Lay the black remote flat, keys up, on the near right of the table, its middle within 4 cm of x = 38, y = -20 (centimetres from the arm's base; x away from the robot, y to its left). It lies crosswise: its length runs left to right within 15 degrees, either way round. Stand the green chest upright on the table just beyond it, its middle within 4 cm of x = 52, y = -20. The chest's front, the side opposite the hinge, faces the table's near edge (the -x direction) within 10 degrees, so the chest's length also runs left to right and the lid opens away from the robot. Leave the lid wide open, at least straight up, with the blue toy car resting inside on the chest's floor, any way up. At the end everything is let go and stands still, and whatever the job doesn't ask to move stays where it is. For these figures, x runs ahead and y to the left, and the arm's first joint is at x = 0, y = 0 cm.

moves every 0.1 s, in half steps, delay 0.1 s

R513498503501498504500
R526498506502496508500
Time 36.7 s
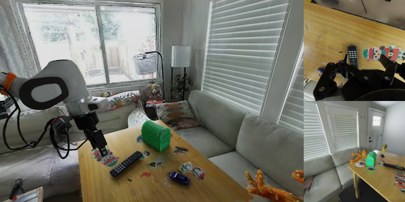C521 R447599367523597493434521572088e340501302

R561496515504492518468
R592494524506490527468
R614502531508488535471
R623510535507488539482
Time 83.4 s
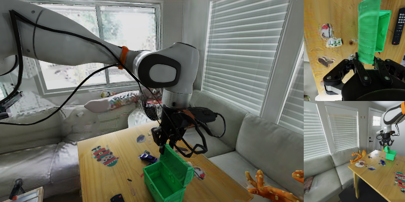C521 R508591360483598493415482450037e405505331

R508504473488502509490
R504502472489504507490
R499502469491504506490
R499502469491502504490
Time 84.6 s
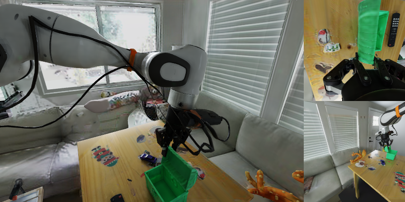C521 R510591356479597488416476452037e410508332

hold
R500500500502500500524
R500500500502500500524
R500500500502500500524
R500500500502500500516
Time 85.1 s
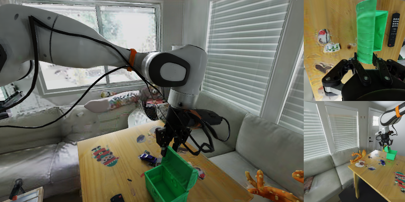C521 R510591356479597488416476452053e410508332

R501486504502500500507
R503472505
R500448516502510498500
R494428528503522495500
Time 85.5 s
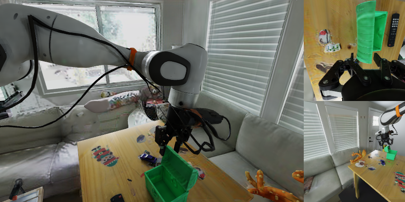C521 R510589356479597488415476453060e410507332

R473444551506550488500
R449468573509574484500
R421524594509598477528
R402572600508612472528
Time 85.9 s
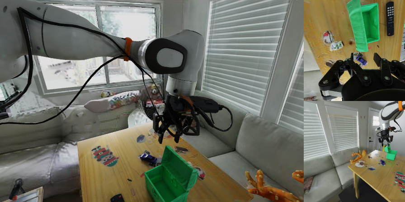C521 R508582365484599494403484481063e405505332

R392610594504610472525
R387628581502606475516
R404608555502580481505
R427584529500558484500
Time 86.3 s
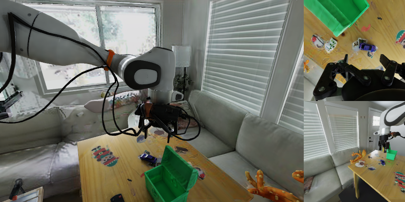C521 R497599380495600499406496533088e396500330

R454544504501534487500
R474516494502520491500
R483500489503510493500
R490494490501504496500
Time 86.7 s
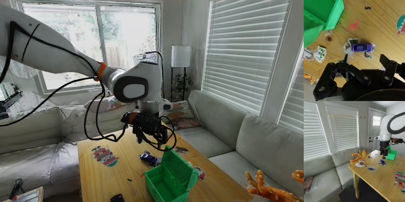C521 R492605382498600499411498546088e393499330

R490496490
R491498490
R492500492
R492500494
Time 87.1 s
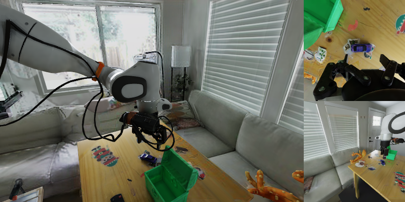C521 R492604381499600500412499547088e391499329

R495500497
hold
hold
hold
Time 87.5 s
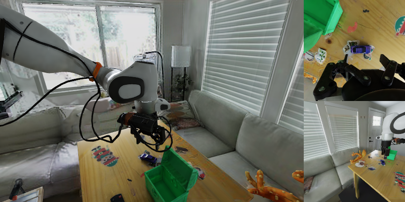C521 R491604381500600500412500547088e390498328

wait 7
R504508501
R504514501
R504532501
R504548499
R502562500
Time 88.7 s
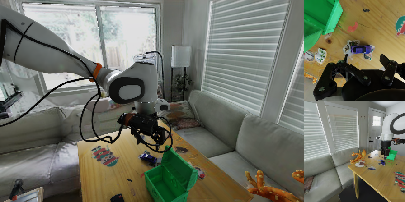C521 R491606381500600500412500547088e391499329

R500568500
R500564500
R500556502
R498546502
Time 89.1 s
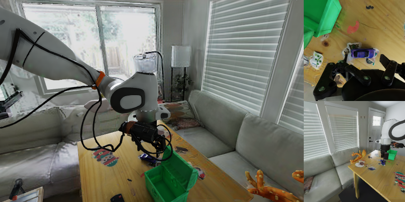C521 R491615380500600499412501547088e394500331

R498540502
R497530503
R497524505
R497516505
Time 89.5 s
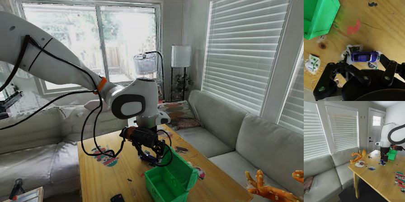C521 R491620380501600498412501547088e395501332

R497510505
R497508505
R497506505
R497506505504498501460
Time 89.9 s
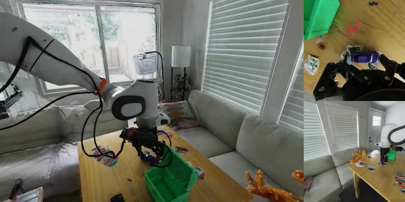C521 R491620380501600498412501547088e396501332

R497506505504498501460
R498504502502498502460
R498502500502498500460
R498504500500498500460
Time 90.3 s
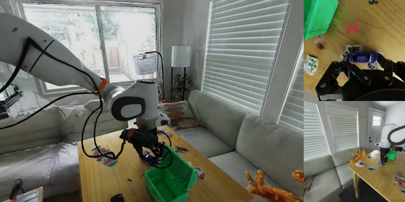C521 R491621381500600500412500547076e396501332

R498504500500500500460
R496492501
R496480501
R496458501
R498436500
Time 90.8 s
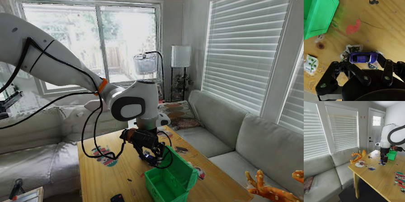C521 R491620381500600500411500546076e395500332

R498426498
R497422497
R496438493
R496456493
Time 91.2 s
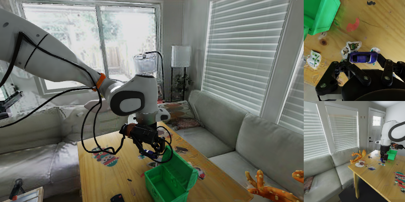C521 R492614382501600501411500546076e393500331

R496470491
R498476492
R498478492
R498478492
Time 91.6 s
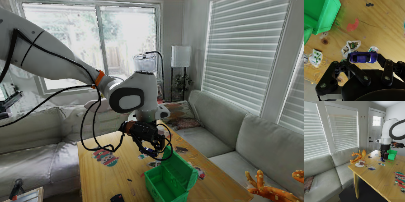C521 R491612382501600501411500546076e392499330

R500478492
R501482494
R501488494
R501496496
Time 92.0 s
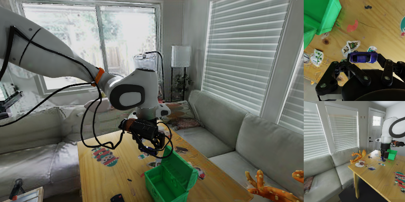C521 R491610381500600501411499546076e392499329

hold
R500504498
R500504500
R500504500
